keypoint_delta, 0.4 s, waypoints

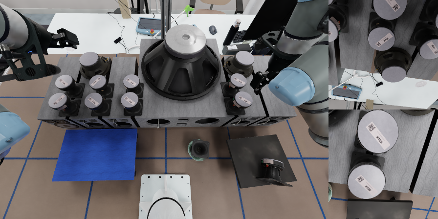R 397 425 265, 24 95 -19, 95 -19 25, 87. L -332 315 348, -16 80 58, -96 0 -27, 87. Camera 811, 1 92 39, 100 -1 0

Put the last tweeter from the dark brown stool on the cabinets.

R527628397508501492515469429 L500500500496500499505500501
